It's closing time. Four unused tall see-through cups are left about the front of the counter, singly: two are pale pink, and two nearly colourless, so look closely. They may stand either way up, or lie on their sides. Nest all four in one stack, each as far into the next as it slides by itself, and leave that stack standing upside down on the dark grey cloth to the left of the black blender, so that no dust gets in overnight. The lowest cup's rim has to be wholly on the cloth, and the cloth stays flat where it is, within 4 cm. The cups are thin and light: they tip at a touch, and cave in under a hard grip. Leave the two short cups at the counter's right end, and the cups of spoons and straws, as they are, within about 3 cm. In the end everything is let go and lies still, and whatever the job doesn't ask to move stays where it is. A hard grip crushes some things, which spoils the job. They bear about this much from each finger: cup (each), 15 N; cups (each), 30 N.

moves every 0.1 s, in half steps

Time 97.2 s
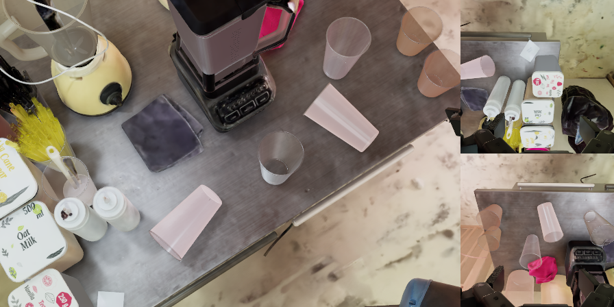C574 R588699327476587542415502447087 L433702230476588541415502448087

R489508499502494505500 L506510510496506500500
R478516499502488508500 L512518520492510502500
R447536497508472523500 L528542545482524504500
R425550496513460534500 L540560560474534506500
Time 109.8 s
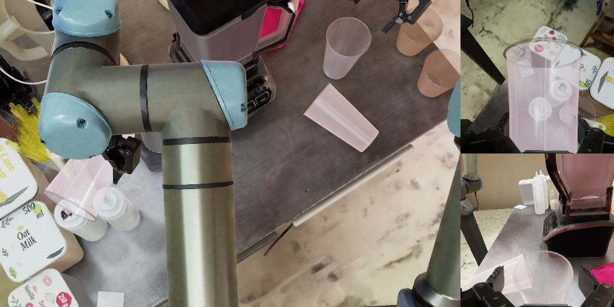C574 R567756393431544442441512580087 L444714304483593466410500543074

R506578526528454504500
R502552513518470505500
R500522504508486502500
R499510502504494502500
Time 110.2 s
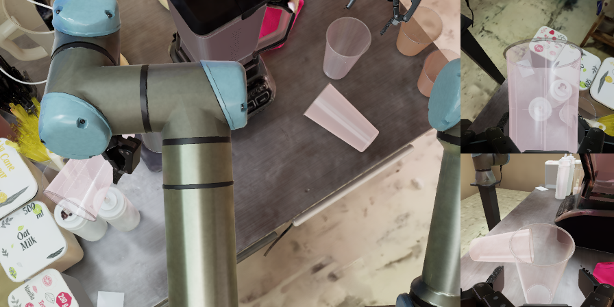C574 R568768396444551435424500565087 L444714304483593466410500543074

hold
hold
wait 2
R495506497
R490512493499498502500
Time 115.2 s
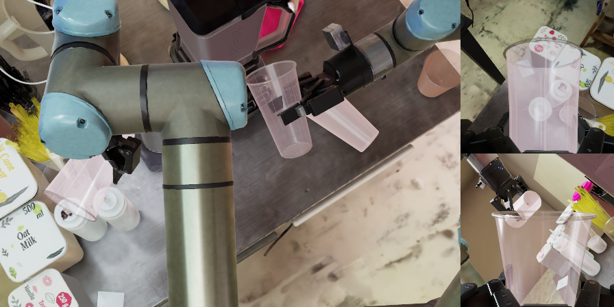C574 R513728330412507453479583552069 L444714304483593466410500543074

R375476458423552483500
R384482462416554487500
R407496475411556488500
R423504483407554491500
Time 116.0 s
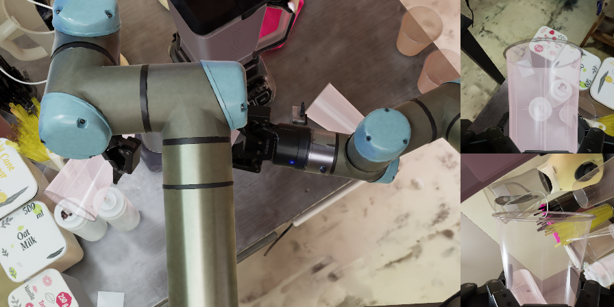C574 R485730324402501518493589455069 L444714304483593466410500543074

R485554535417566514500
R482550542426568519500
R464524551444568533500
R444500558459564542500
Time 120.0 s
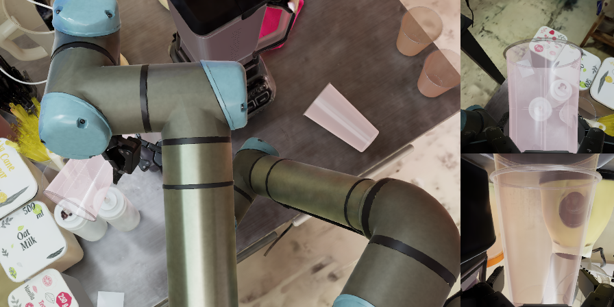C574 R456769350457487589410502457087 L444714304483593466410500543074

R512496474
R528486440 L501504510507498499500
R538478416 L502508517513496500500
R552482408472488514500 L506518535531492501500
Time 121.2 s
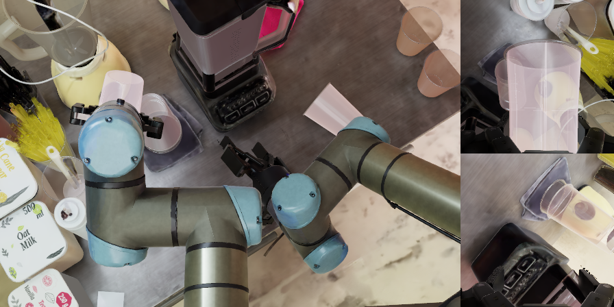C574 R504770334455547576430429502087 L450725333483585549403476509074

R634508529425548542500 L518506560568488487500
R630506529427554543500 L518504555567488486500
R628506528431560544500 L518508551567490486500
R624504526434566542500 L519514544565492485500
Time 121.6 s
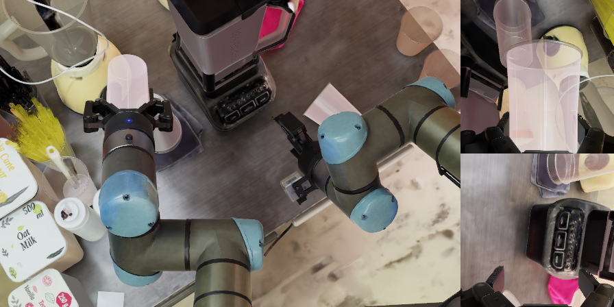C574 R528772339463569563461427557087 L454726343485558580402484493074

R624502526435570540500 L519516540563494484500
R616500524434572537500 L520522531556496485500
R613502522435574536500 L516522525549498485500
R603512519436578534500 L511520513533498490500
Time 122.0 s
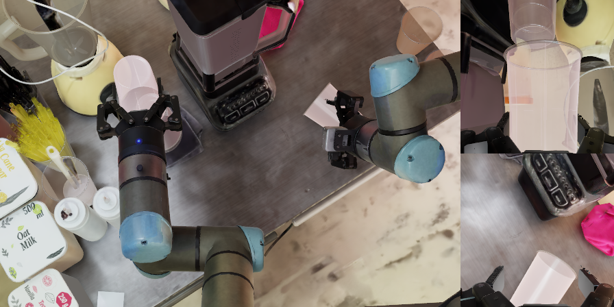C574 R550773343471584546511456589087 L457729349487528595401497487074

R596522520436580534500 L508514507522500494500
R578530519444574529500 L504506502509500496500
R566534517451564524500 L500504500
R542526511465544515500
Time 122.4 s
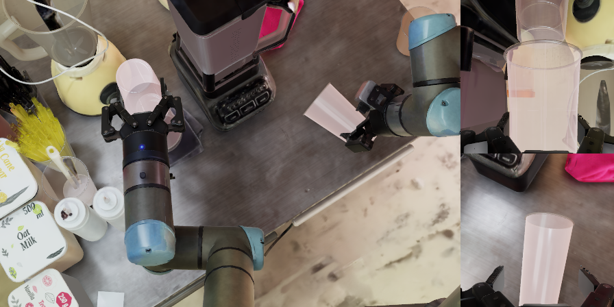C574 R563777346472591529553489584087 L458730349488522597401501487074

R528518506476530510500
R510506503489514503500
R504504500496506503500
hold
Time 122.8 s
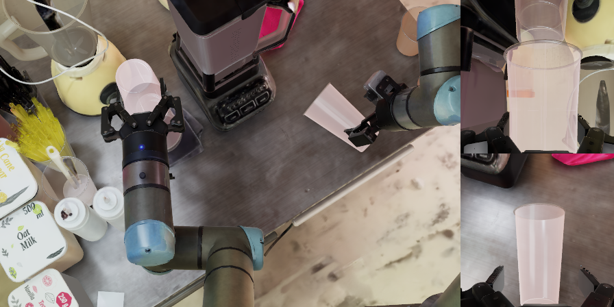C574 R566780347471593523564500577087 L458730349487522597401501487074

hold
hold
hold
R497508505 L501510503
R493518508 L501520503
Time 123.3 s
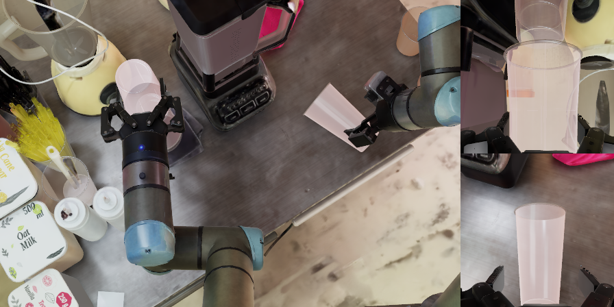C574 R566780348471593524564500577087 L458731349487522597401501487074

R485548515 L502552508497498501500
R478570520 L502574508
R475582521 L504600509
R476576519 L503610504
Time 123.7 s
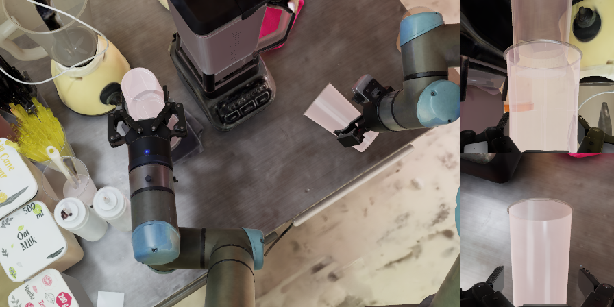C574 R562792351471593524564500577087 L458745350486523596401501486074

R482554513 L503610504
R486538509 L501604503
R494518503501500498487 L503582504
R496512503501500498487 L503566504
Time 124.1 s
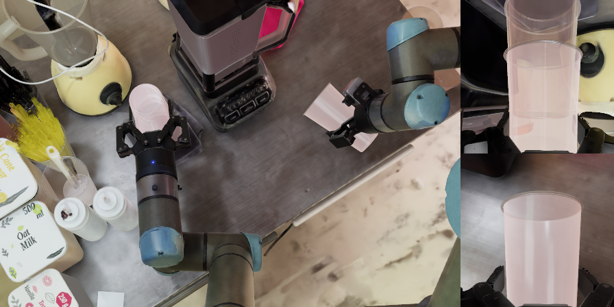C574 R560799353471593524564500577081 L458762351486523596401501486074

R500504500498500499488 L502542501
L502534501
R501490498 L502518501500500500514
R499480497 L502512501499500502514
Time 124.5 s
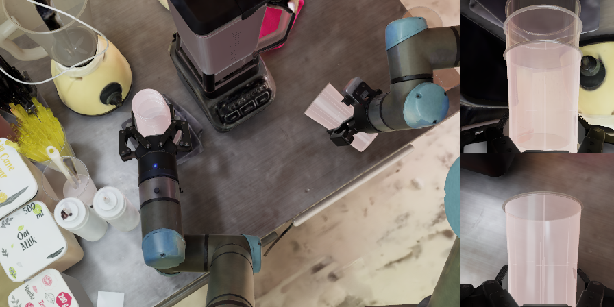C574 R560798353472593523564500577075 L458767351486523596401501486081

R500452500 L502504501500500500513
R500434500
R500438500
R500458500
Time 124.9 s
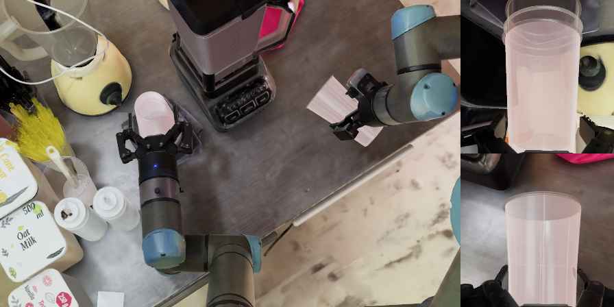C574 R560788353472593523564500577075 L458767351486523596401501486087

R500480500
R500490500
hold
hold
R494492494505492496500 L501492489
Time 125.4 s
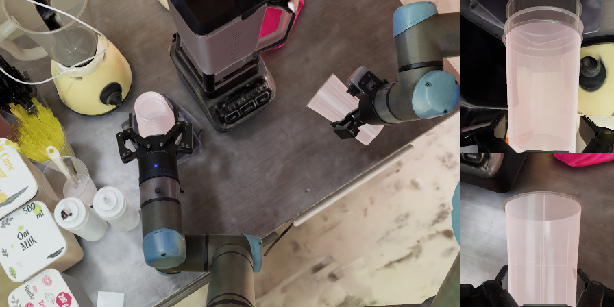C574 R560786353472593523563500577075 L458768351486523596401501486087

R488486489511482492500 L503486477
R472470476523460483500 L507466445
R462458468531444476500 L510452422
R443442458540424465500 L508456430485502528500
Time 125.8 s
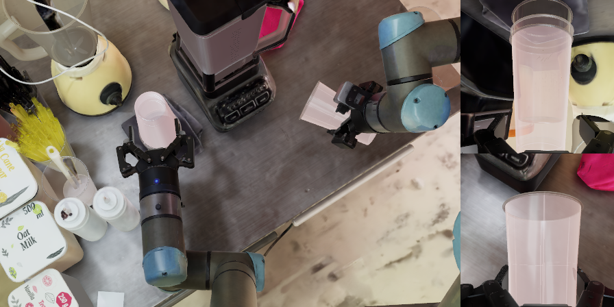C574 R555780348476592530539481590075 L460762341486524596401499486087

R433436455545416458500 L504470454472504556500
R418432458550412454500 L499460461465510577500
R412434466551414455500 L494442449468514576500
R398432474551418455500 L482408429490516540500
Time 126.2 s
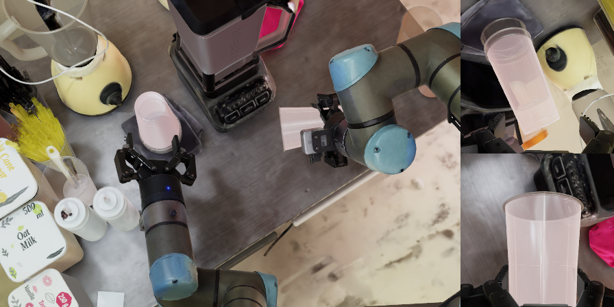C574 R540768341480586546479450584075 L459754332479535591410456497087

R391428480553420456500 L472392417512514504500
R383424485556426455500 L445406395522508476500
R381422486559430454500 L430434385518504475500
R375420483561438451500 L415456375515498472500
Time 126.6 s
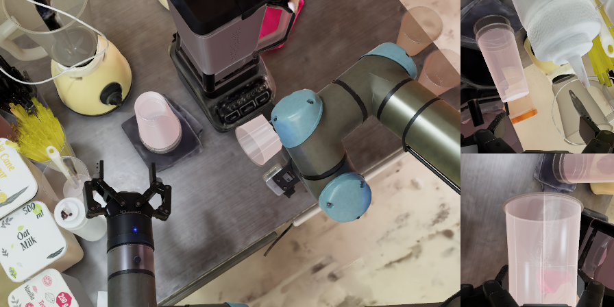C574 R519754338478572566431441541075 L449739313487527595406465497087

R374424480560444448500 L418458374516498470500
R373422479560452448500 L413474374513494468500
R372420481559458450500 L413488374510492469500
R368416492558468456500 L419506388504488468500
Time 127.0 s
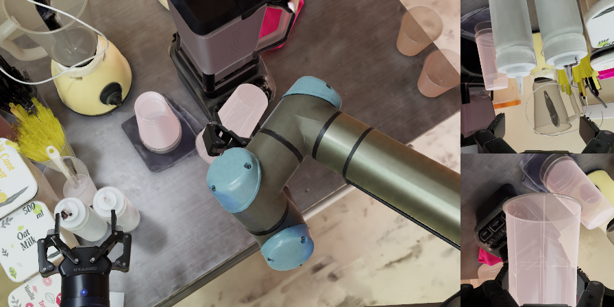C574 R495739334475551582408461497075 L434735290488523597402485492087

R366414500558474461500 L428514402502488467500
R364424529552482467500 L452514433500492475500
R365436548547488468500 L468510453501494482500
R380474567533494472500 L488506480502498492500
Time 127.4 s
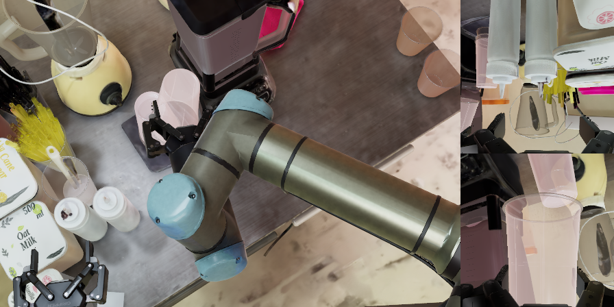C574 R471725340474528592404486477075 L425737278487524596401499487087

R396500567526498473500 L494502490
R430520553513500480500
R453518536508500486500
R481512515503500495500
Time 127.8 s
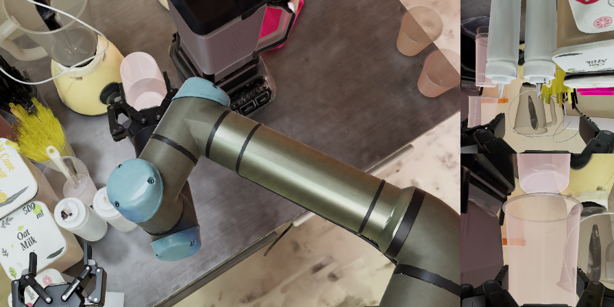C574 R458727349476522595403500476075 L425738278487523596401500487087

R493508508
hold
hold
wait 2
R500510500
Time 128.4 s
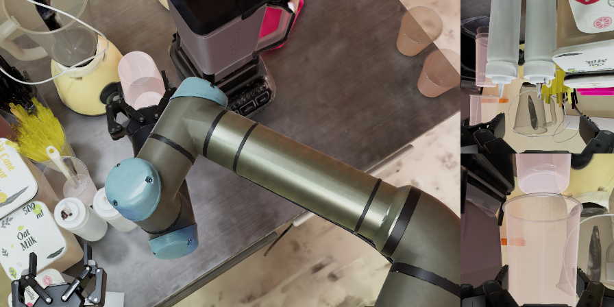C574 R458728349477522595403500476075 L425738278487523596401500487087

R498518499
R498542499
R496562498
R498586499
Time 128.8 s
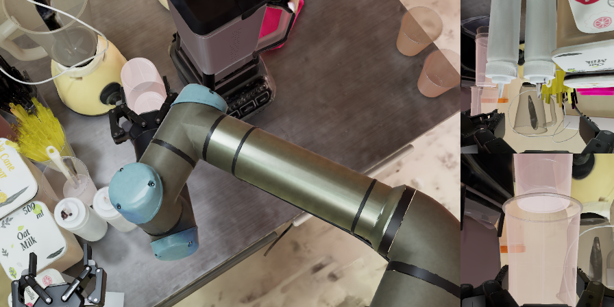C574 R458735349477522595403500476075 L425738278487523596401500487087

R498596499
R498594499
R498584499
R497566501
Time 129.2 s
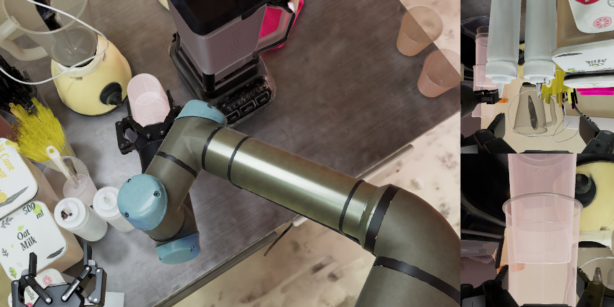C574 R458751349477522595403500476075 L425738278487523596401500487087

R499554502
R499538502
R500530500
R498516499499498497513
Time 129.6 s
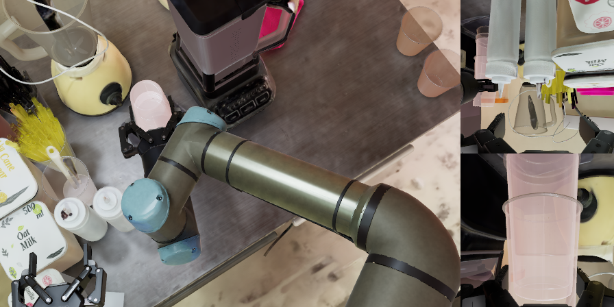C574 R458758349477522595403500476075 L425738278487523596401500487087

R498510499499498497513
R500506500500500500512
R501504498
hold
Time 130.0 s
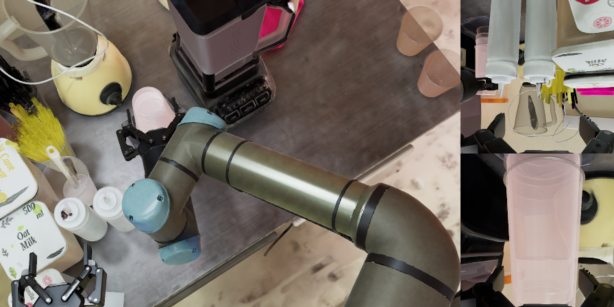C574 R458759350477522595403500476087 L425738278487523596401500487087

hold
hold
R501496489
R505488478
R514470449
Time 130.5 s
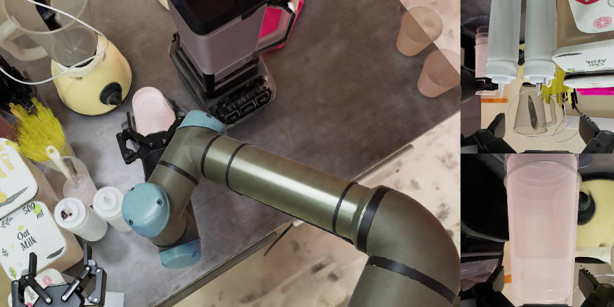C574 R458758347477522595403500476087 L425738278487523596401500487087

R520456425
R523448410
R523450410
R516460432
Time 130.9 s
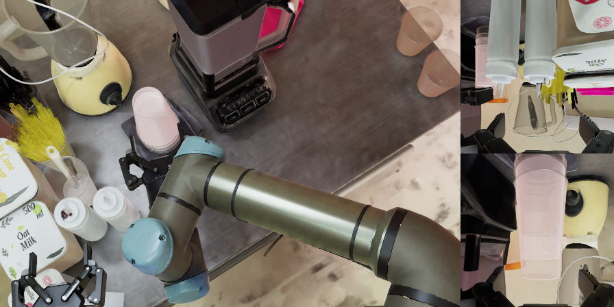C574 R461750333477522595403500476087 L425738278487523596401500487087

R511472454
R506488480
R505494491
hold
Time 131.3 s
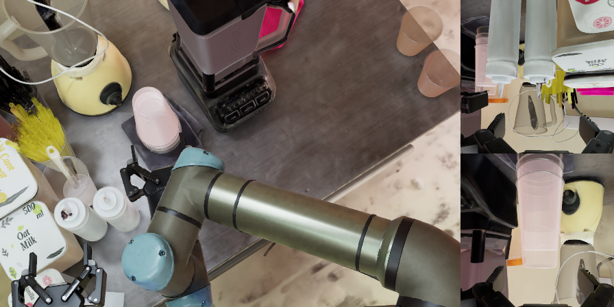C574 R463747328477522595403500476087 L425738278487523596401500487087

hold
hold
hold
hold
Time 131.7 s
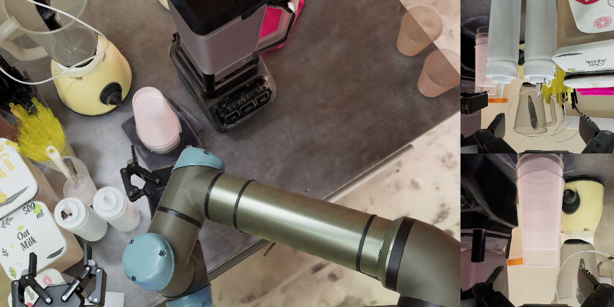C574 R463747328477522595403500476087 L425738278487523596401500487087

hold
hold
hold
hold
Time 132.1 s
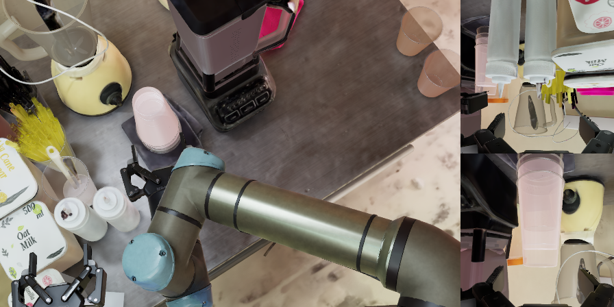C574 R463747328477522595403500476087 L425738278487523596401500487087

hold
hold
hold
hold
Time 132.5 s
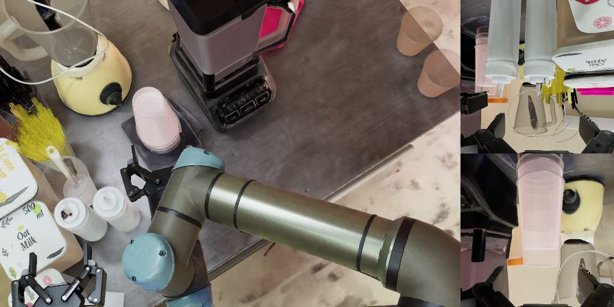C574 R463747328477522595403500476087 L425738278487523596401500487087

done
